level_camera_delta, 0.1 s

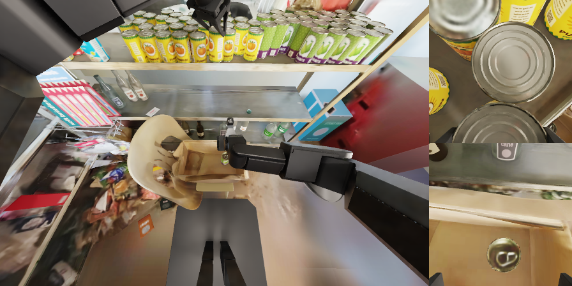R 73 522 302, -2 84 54, 100 -1 6, 71. L 10 157 510, 34 85 39, 76 -1 -65, 51. Base. Camera 246, 1 87 49, 100 -1 0

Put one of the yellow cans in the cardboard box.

R500499501500500500501 L500500500500500500459
